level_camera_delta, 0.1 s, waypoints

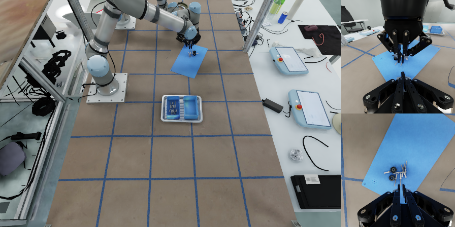R 153 957 1108, 0 100 0, -99 0 -13, 11. L 127 977 1155, 36 56 -75, -90 0 -43, 0. Camera 993, 0 88 48, 100 0 0

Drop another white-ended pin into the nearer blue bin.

R500506500500501500499 L500500500500500501500
